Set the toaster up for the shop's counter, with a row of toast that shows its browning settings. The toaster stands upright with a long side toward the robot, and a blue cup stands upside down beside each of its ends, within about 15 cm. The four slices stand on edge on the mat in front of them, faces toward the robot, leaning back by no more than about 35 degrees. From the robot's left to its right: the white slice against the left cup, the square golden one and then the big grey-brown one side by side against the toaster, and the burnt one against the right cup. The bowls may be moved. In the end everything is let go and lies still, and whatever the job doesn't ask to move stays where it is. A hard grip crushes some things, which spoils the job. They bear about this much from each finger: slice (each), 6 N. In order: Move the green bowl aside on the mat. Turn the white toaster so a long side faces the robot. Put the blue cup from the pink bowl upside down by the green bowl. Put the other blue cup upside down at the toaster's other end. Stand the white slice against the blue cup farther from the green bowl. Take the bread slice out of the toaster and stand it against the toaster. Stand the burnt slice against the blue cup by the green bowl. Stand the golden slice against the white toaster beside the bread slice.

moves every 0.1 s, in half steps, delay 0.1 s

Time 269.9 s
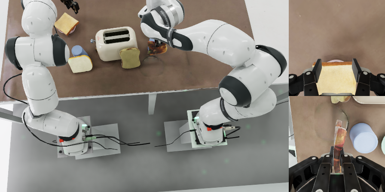C574 R508749390504599485483515597014e576652308 L382766460500600499580500441060e391677343

R505564504
R501556509498502506500
R499550510
R496544511
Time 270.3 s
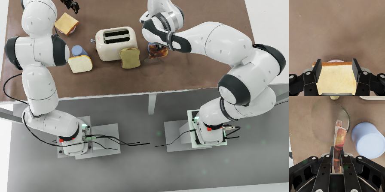C574 R509757390504599485483516597014e575652309 L382766460500600499580500441060e391677343

R496538511
R497528510
R497526510
R497524510
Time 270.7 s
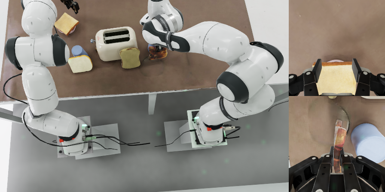C574 R509761390503599484483516597014e575652311 L382766460500600499580500441060e391677343

R498526512
R499524510
R499524510
R499522510
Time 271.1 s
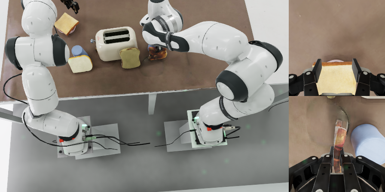C574 R509763391503599484483517597014e574653312 L382766460500600499580500441060e391677343

R499518510
R499514508
R499512508
R499510508
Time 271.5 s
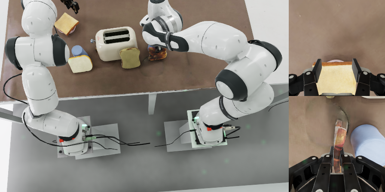C574 R509764391503599484483517597014e574653313 L382766460500600499580499441060e391677343

R500508506
R499506504
R497504501
hold
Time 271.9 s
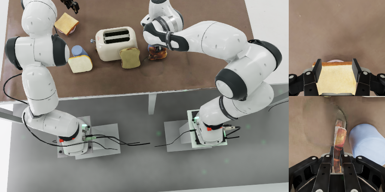C574 R509766392502599484484516597014e574653313 L382766460500600499580499441060e391677343

hold
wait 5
R499498497498500499506 L500510500
R501498498498500499506 L499520502
R508498501498500499506 L497542501500498500500
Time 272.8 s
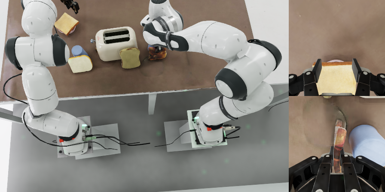C574 R509766392501599484484516597017e574653313 L382766460500600499580499441060e391677343

R514496502 L496562501
R528494505498500499509 L490564497
R541492505499500497508 L486560491503496499500
R551490506499500497508 L483540482
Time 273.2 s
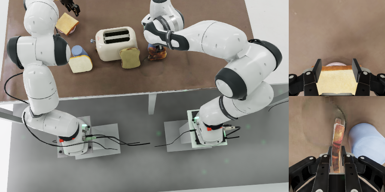C574 R510766393501599484484516597025e574653314 L381773459499600498581500441060e392678344

R556488508 L479522472503496497500
R552486515 L475508467503498497500
R546482519 L475500459504498495500
R536480520 L475494454506500496500
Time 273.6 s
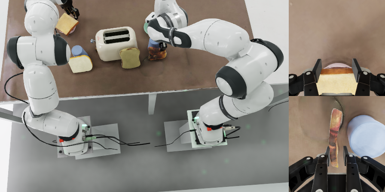C574 R515766396500599483484517597028e575653314 L378777457498600497582500442060e391678344

R527480519 L476494450506500496500
R519480512 L479494453
R517482507 L484496459
R515472505 L491496470
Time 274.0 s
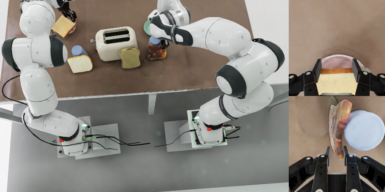C574 R517765398500599483484517597028e575653315 L374777453499600498582500443060e390674341

R516464503 L494498479
R516458503 L497498484
R514464502 L497498489
R515466500 L497498489
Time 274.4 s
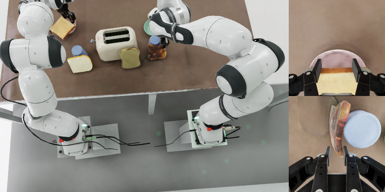C574 R517762399500598482484518597028e575653314 L374777451500600499582499443060e389672339

R515468499 L499496491
R516468497 L502496494
R518468497
R517468499
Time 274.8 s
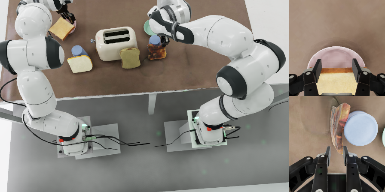C574 R517759399500598482484518597028e576653314 L374776449501600500582500442060e389671337

R517470499 L499502504
R517476499 L497504503
R515482499 L497502503
R515486499 L497502503
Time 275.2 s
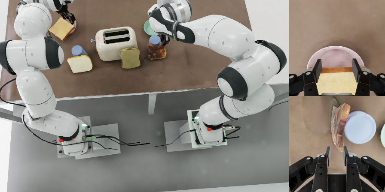C574 R517756399500598482484517597028e576652313 L374776449501600500581500442060e389671336

R516488497 L499502504
R516488497 L499502504
R516488497 L501502504
R515488499 L499502504
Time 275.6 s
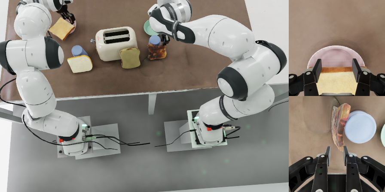C574 R518756399500598482484518597028e576652312 L373776449500600500581500442060e388671337

R513492500 L501502504
R506496500 L499502504
R503502499 L499502504
R501506498 L499502504
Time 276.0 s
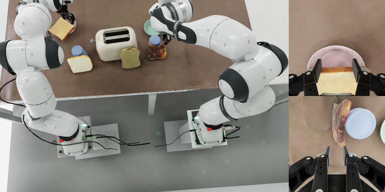C574 R519754399501599483484517597028e577652311 L373776449500600500581500442060e388671337

R501506498 L499502504
R501506498 L499502504
R500504500 L501502504
L501500504
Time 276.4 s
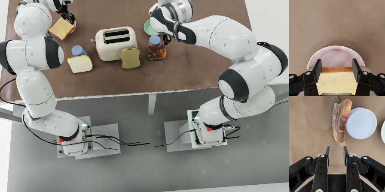C574 R519754399502599483484517597028e577652311 L373776449500600500582500442060e389671337

hold
hold
hold
hold
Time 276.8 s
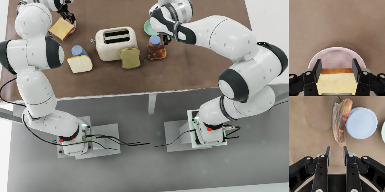C574 R520754399502599483484517597028e577652311 L373776450500600500582500442060e389671337

hold
R518480508502510501500 L502490501
R537458514504518501500 L503482503
R542452513504520501500 L505480504
R558444514506524502500 L504472499497496497500
R567442513504528501500 L506466496494492494500
R577444514504530501500 L504458493492490491500
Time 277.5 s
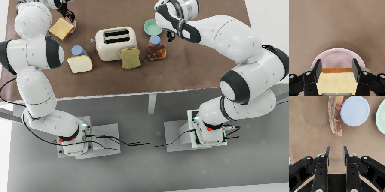C574 R526749402500599486492514599028e578652308 L374774451500600501582500443060e389671337

R563458507502524501500 L504466493492492491500
R565462508502524501500 L503466490492486487500
R569466507502526501500 L505468485491480482500
R579464510504528501500 L507466483490476478500
